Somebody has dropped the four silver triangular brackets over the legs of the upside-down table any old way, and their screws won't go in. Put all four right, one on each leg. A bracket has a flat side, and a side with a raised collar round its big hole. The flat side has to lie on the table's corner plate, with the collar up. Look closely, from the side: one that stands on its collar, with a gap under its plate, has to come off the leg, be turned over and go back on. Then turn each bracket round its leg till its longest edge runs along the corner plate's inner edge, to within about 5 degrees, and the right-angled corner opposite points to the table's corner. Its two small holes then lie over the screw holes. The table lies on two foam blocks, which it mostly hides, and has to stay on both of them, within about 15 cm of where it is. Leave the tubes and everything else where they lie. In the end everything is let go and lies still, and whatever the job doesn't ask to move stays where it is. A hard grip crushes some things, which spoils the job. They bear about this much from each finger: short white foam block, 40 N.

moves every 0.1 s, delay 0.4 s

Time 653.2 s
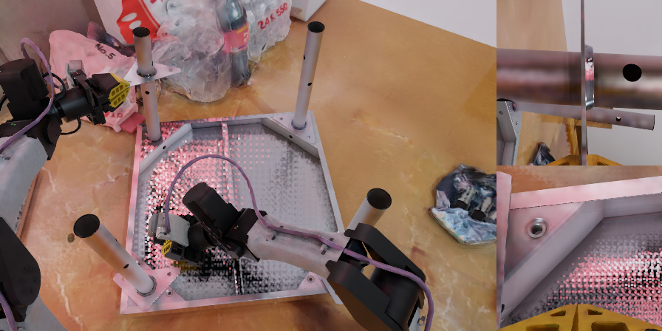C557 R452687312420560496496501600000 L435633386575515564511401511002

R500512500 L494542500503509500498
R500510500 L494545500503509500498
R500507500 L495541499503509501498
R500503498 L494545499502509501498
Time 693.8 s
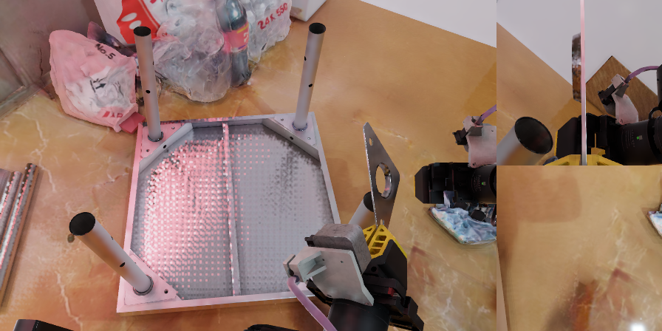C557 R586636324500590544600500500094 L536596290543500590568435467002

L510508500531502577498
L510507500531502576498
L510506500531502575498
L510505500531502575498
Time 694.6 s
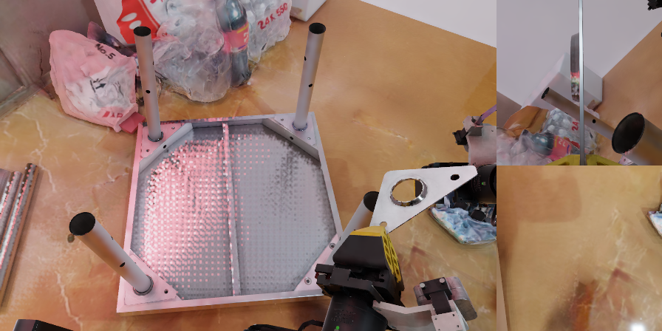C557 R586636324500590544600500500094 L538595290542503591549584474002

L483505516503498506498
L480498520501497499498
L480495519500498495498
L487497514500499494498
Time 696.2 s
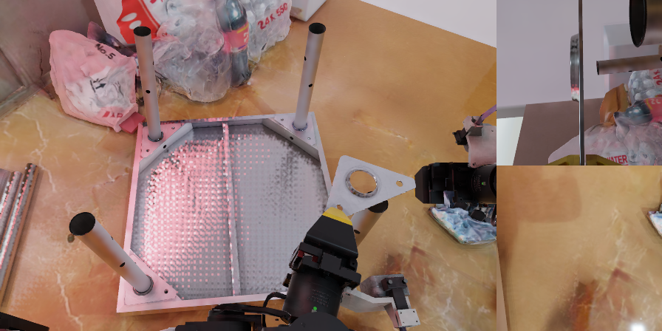C557 R586636324500590544600500500094 L527598297535504594492600499002

L511510501499501496498
L511510501499501496498
L511510501499501496498
L511510501499501496498
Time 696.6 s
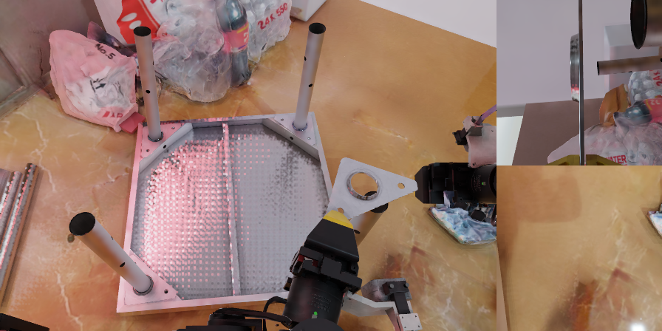C557 R586636324500590544600500500094 L528598296535504594493600499002

L511510501499501496498
L511510501499501496498
L510510501499501497498
L510510501
L510510501
L510510501
L510510501
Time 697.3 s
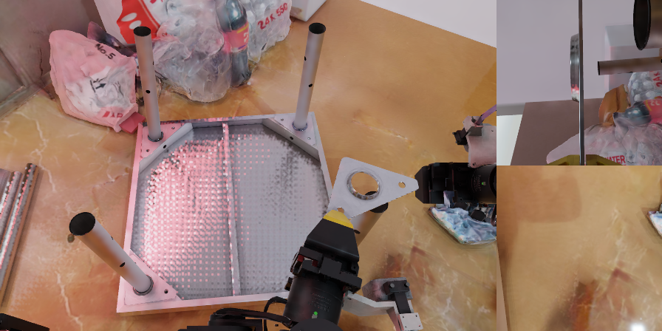C557 R586636324500590544600500500094 L528598296534503594495600499002

L510510501
L509509500
L506506500
L503501500
hold
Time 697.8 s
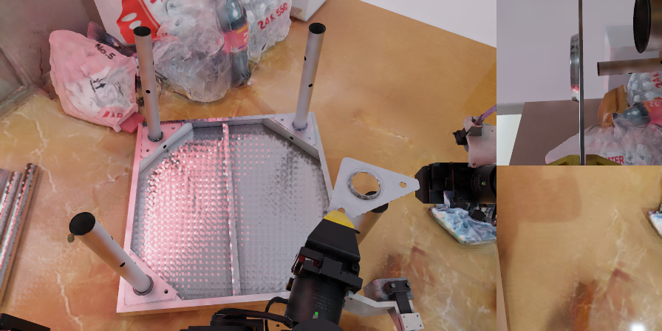C557 R586636324500590544600500500094 L528599296535503594496600499002

hold
hold
hold
L502502499497501491498
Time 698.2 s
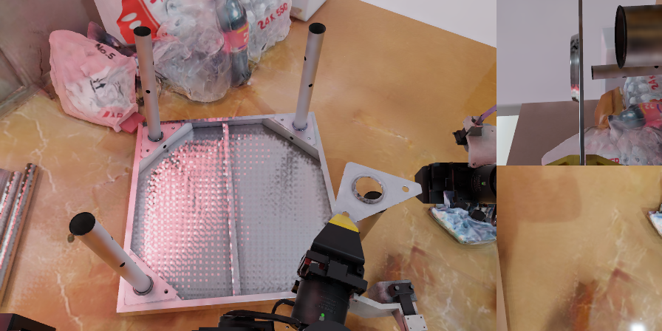C557 R586636324500590544600500500094 L530601296534503594496600498002

L503506499495501484498
L504509499493501478498
L505511499492501475498
L505510498491500472498
L506509498490500471498
L506511498490500471498
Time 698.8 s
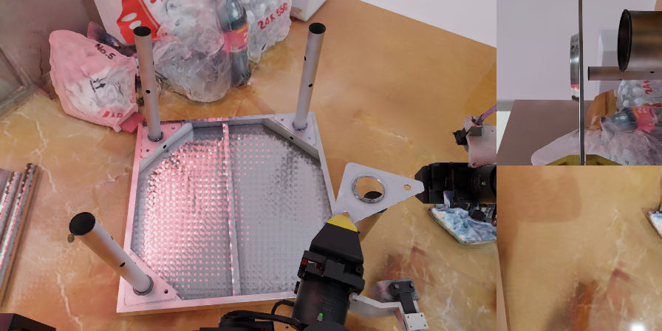C557 R586636324500590544600500500094 L530602296535503594504600495002

L505512497490500472498
L505512496491500472498
L506512496491500472498
L504511497493500479498
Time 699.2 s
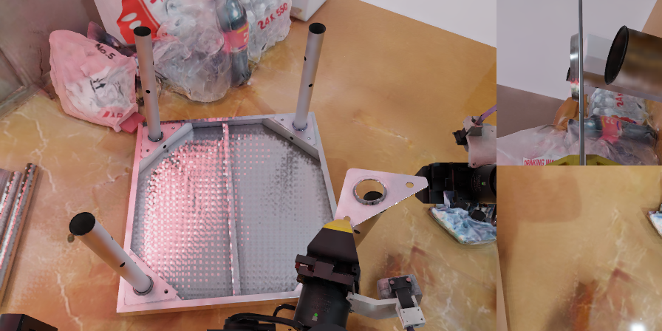C557 R586636324500590544600500500094 L531605296535503593529594486002

L502511498495500486498
L502509499498500493498
L502509498499500496498
L506505497
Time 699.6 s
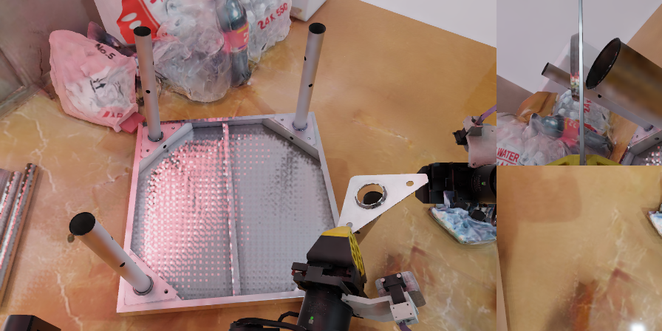C557 R586636324500590544600500500094 L532608295537503593553582477002

L509504496
L512503495
L513502496
L512502497502500508498
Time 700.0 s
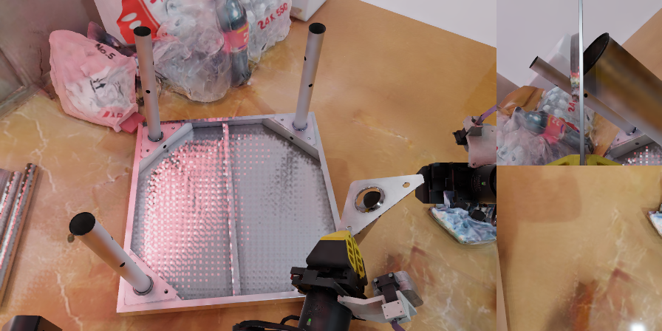C557 R586636324500590544600500500094 L532611295537503593560576474002

L512503496503502513498
L511504496506503521498
L510505496508504528498
L509504496509504532498
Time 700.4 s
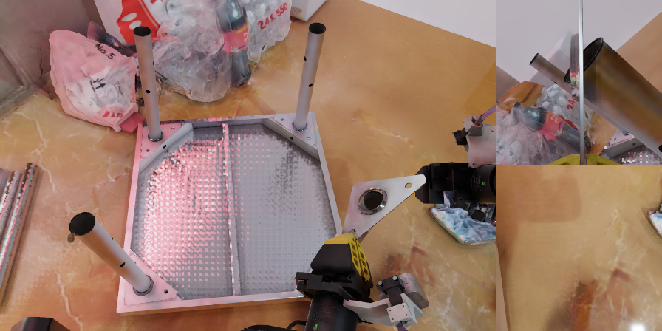C557 R586636324500590544600500500094 L533611294535502594563574475002

L509504497510504535498
L508504497510504537498
L507503498510504537498
L507502498510505537498
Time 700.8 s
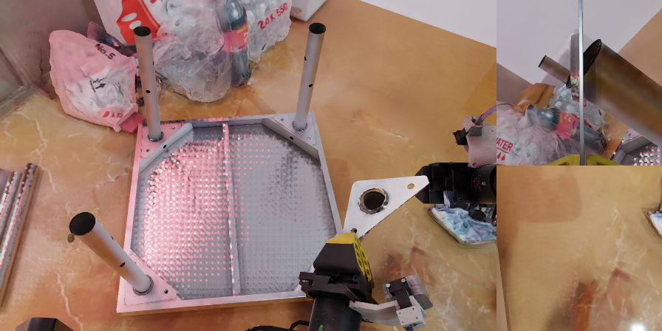C557 R586636324500590544600500500094 L534610294532501595554582480002

L506501498510505537498
L504502500508505532498
L502502501506505525498
L502500501504505517498
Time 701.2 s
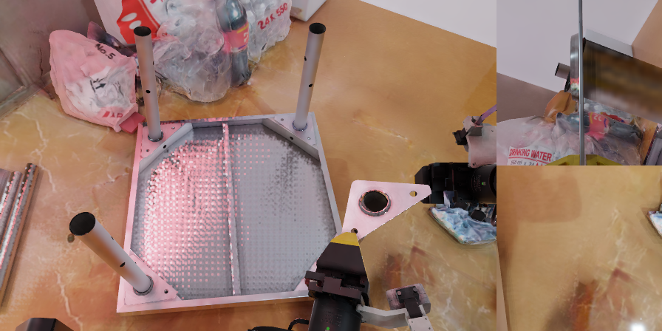C557 R586636324500590544600500500094 L534610294532501595531594488002

L500500501503506513498
L498500503503506511498
L497500503502505509498
L498496503502504506498
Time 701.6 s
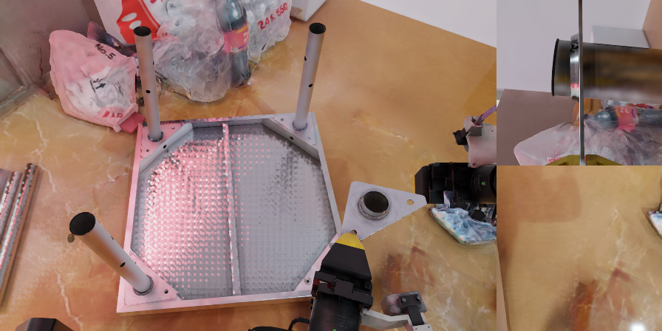C557 R586636324500590544600500500094 L534611294531502595508600495002

L498493502501504504498
L498493502501504503498
L498493502501504502498
L498493502501504502498
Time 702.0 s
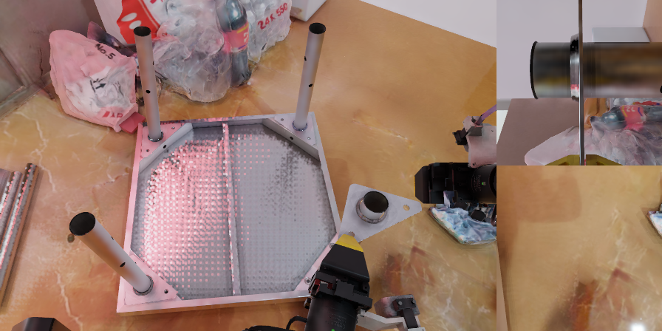C557 R586636324500590544600500500094 L534613294533503595500600497002

L498493502501503502498
L498492502501503502498
L498492502501503502498
L498492502501503502498
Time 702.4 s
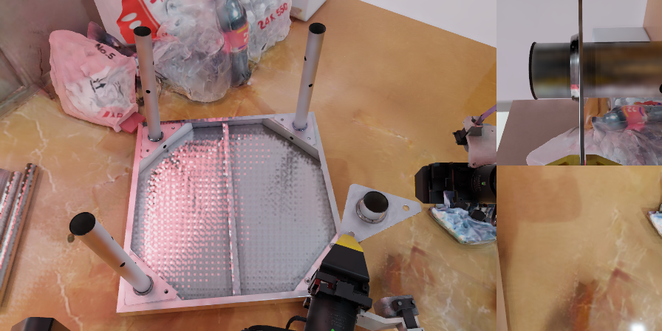C557 R586636324500590544600500500094 L534613294533503594498600497002

L498492502501503502498
L498492502501503502498
L498493502501503501498
L499494502
L499497501
hold
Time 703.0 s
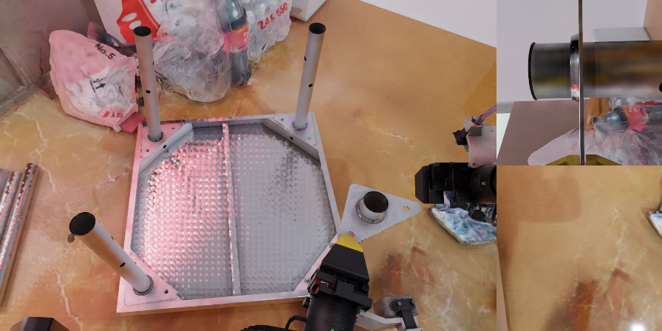C557 R586636324500590544600500500094 L534613294533503594497600497002

hold
hold
L497514503500506500498
L494528506500513500498
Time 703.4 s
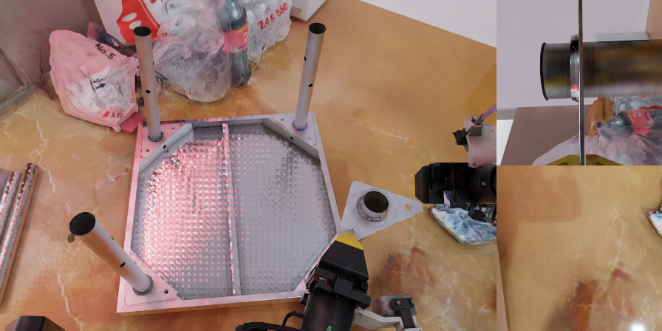C557 R586636324500590544600500500094 L534612294536503593496600498002

L495527505500512500498
L496525505499514497498
L496522506499515494498
L495516506499512494498
L497516506499515495498
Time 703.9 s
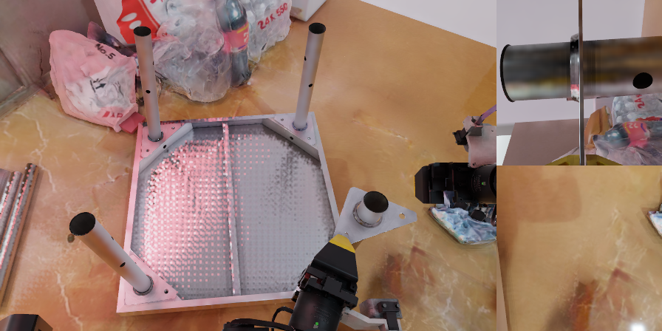C557 R586636324500590544600500500094 L533619295544505590492600498002

L497516508499517495498
L495523510498521496498
L497526511498523497498
L499527512497523498498
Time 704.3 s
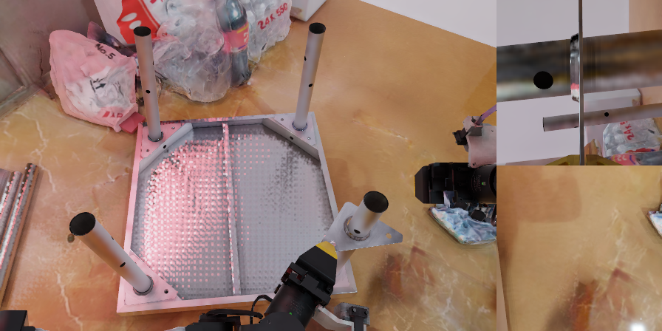C557 R586636324500590544600500500094 L532630297558508581489599498002

L500527512497523498498
L500527512497523498498
L501528512498523498498
L503533512498523499498
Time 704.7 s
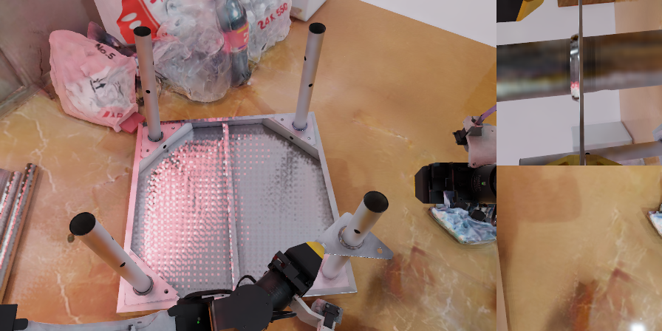C557 R586636324500590544600500500094 L530641300575511565488599497002

L504541513497523501498
L505545512497523503498
L505543512497523502498
L506539511497522501498
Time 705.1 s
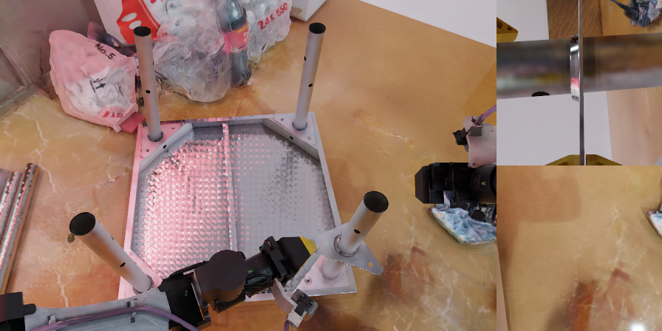C557 R586636324500590544600500500094 L529649303590513543488599496002

L507533511498520500498
L506522509499514499498
L505518505500508499498
L504516504501503499498
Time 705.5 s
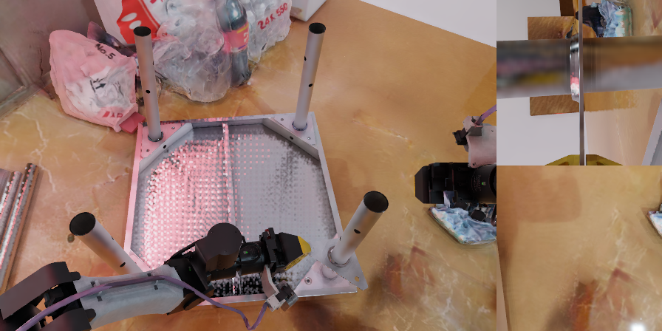C557 R586636324500590544600500500094 L529664306597518517483598493002

L504518504
L504516504
L503515504
L503514504
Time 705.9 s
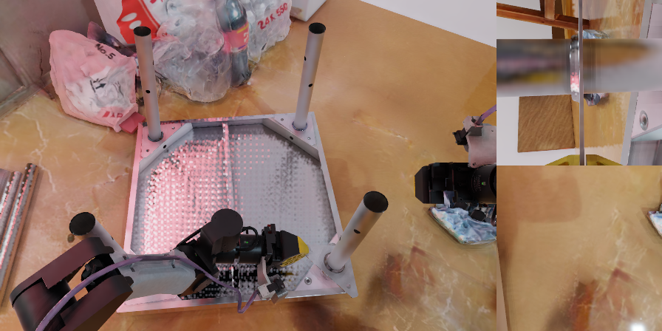C557 R586636324500590544600500500094 L530671308598519503482598493002

L502517504
L502520504499498502498
L502521504499497503498
L502522504499497503498
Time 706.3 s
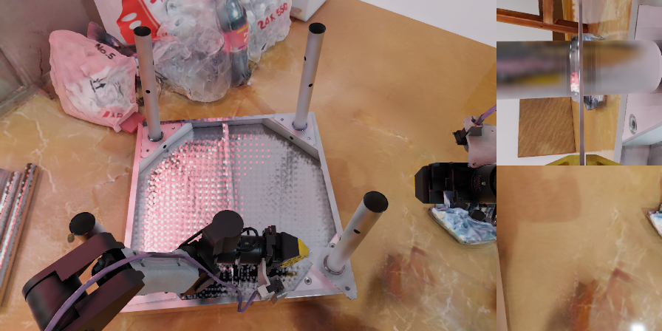C557 R586636324500590544600500500094 L530674308598518501482598494002

L502519504499497503498
L502517503499497502498
L501515503499497502498
L501514503499497502498
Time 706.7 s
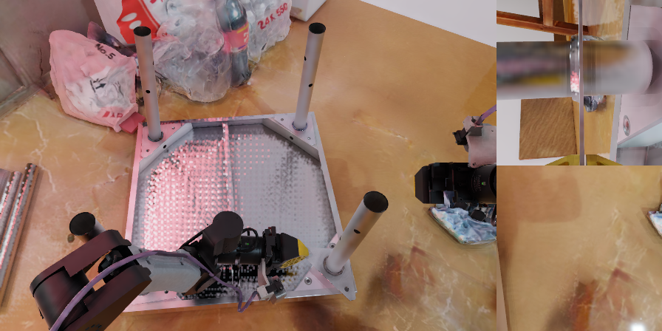C557 R586636324500590544600500500094 L530676308599517500483598495002

L502514503499497503498
L502514504499497503498
L502514504498497503498
L502514503498497503498
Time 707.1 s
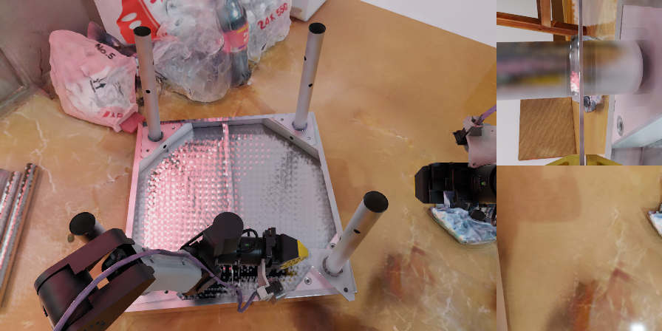C557 R586636324500590544600500500094 L530677308599517500483598495002

L502514503498497503498
L502514503498497503498
L502514503498497503498
L502514503498497503498
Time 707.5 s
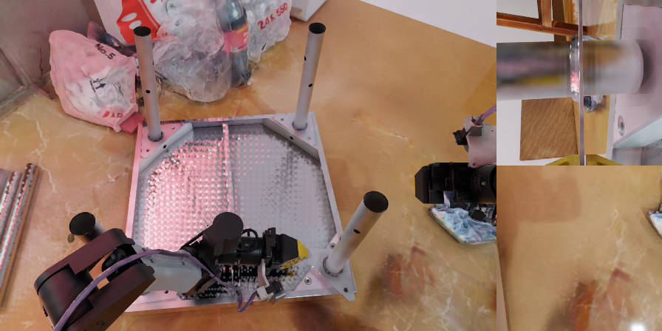C557 R586636324500590544600500500094 L530677308599517500483598496002

L501513503498497502498
L501509503499497502498
L501504504500497501498
L501501504500497500498
L500501505500497500498
L500501505500497500498
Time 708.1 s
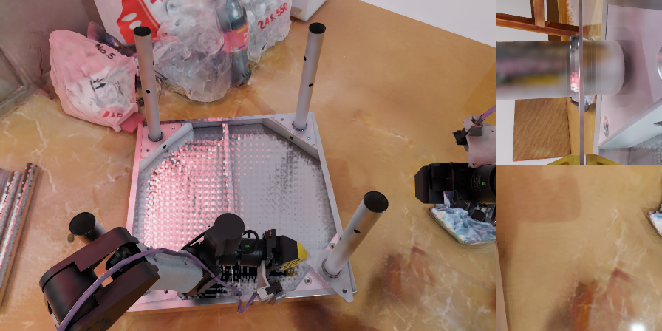C557 R586636324500590544600500500094 L530680308598519500481598494002

L500501504500497500498
L501501503
L501501503
L501501504500497500498
L500501504500497500498
L500501505500497500498
L500501504500497500498
L501501504500497500498
L501501504500497500514
L500501504500497500510
L500501504500497500507
L500501502
L501502501
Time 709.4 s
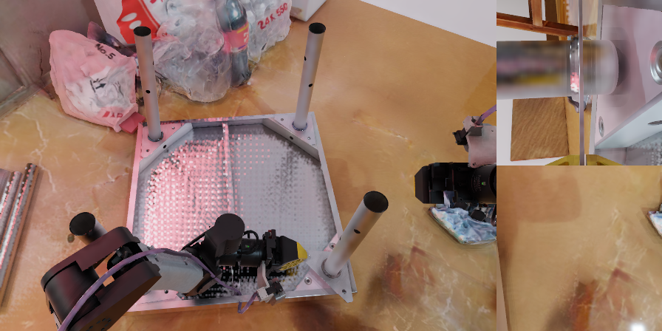C557 R586636324500590544600500500094 L530680308598519500481598494002

L501502500
L495502505499495500500
L489502510499490500500
L484502514499487500500
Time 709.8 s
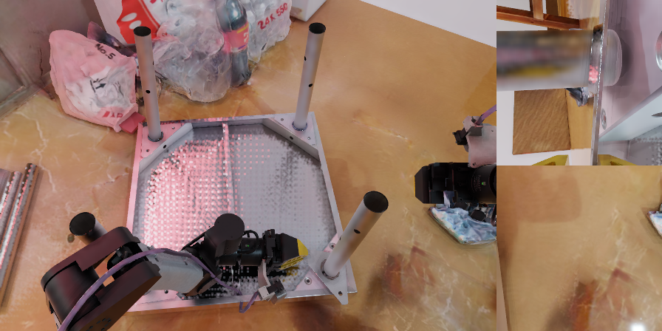C557 R586636324500590544600500500094 L530680310598519503481598495012

L482499515499485500500
L482492519500483499500
L481487521500482498500
L483472520501483497500
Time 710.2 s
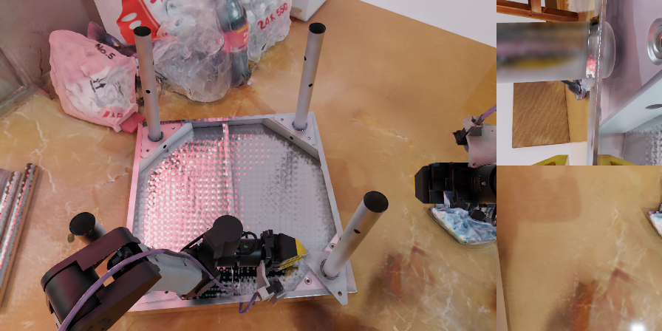C557 R586636324500590544600500500094 L529681310598520506481598494012

L485461517500485497500
L492460507496487498488
L498468499490488500488
L504488491481490502500
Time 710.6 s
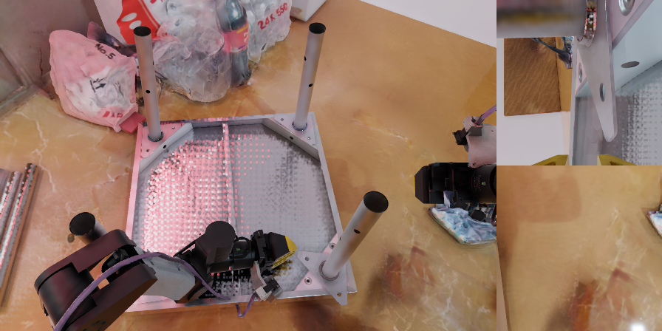C557 R586636324500590544600500500094 L525682314596521520480598491012

L508502486475492504500
L505507489471493503500
L500506494470493502500
L497502496470493501500
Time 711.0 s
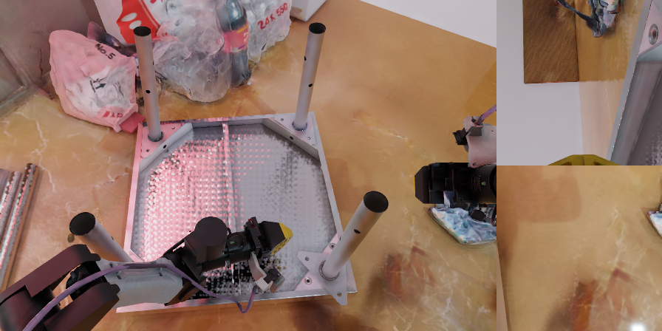C557 R586636324500590544600500500094 L523669317593517531485598489000

L497499494470493501500
L497497493470493500500
L497497492470494500500
L497498490470494500500
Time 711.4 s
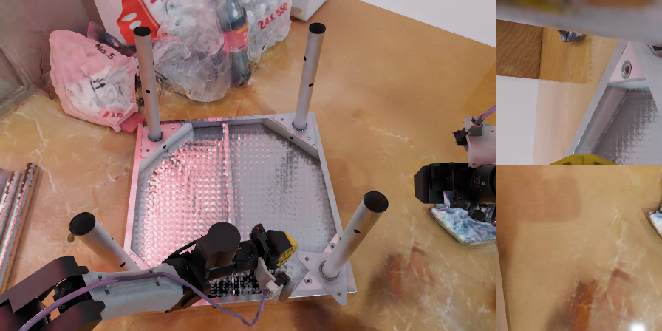C557 R586636324500590544600500500094 L525672312591528529482593468000

L498498488469495501500
L498496486469495500500
L498494485470495500500
L497494484470495500500
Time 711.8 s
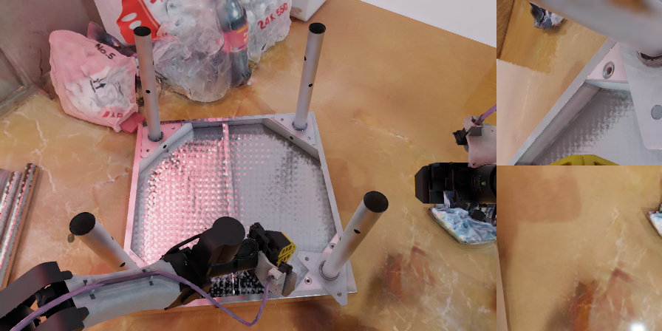C557 R586636324500590544600500500094 L524672312589537528484581444000

L496494484470496500500
L497493483469496500500
L497492482469496501500
L498490480470495501500
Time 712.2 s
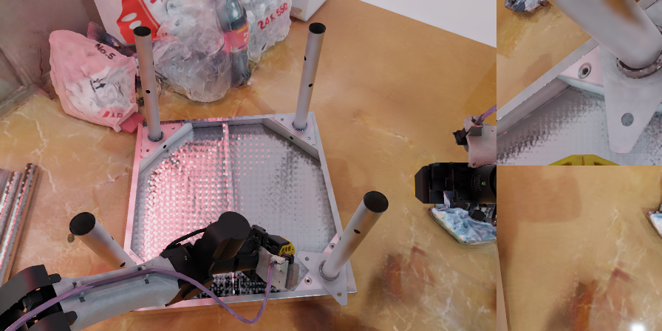C557 R586636324500590544600500500094 L523674311586547521487560421000

L498489479470495501500
L495489481470495501500
L493489485470495501500
L496494488477497500500
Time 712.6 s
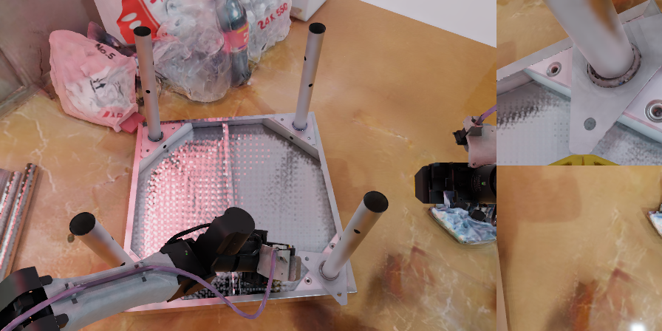C557 R586636324500590544600500500094 L522674307584553512490536407000

L499497492484498500500
L501501494490499500500
L503502496493500500500
L504505497494500500500
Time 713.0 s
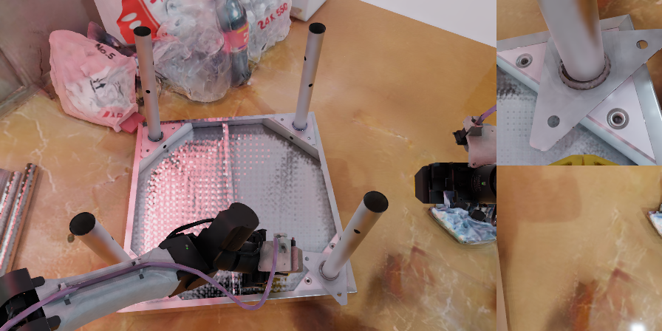C557 R586636324500590544600500500094 L522674304582558502495511401000

L505506498495500500500
L506504498496500499500
L505501498497501498500
L504498498
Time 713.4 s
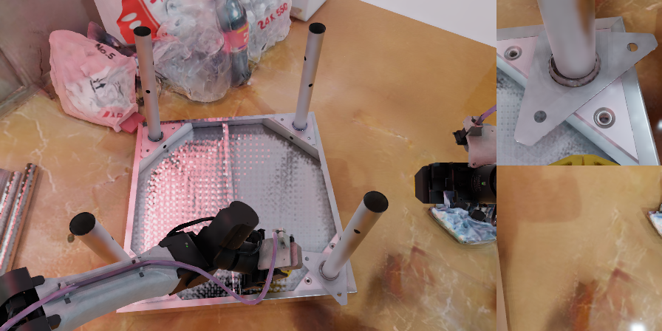C557 R586636324500590544600500500094 L521675303581558499497502400000

L503498497
L503499496
L502499496
L502500496
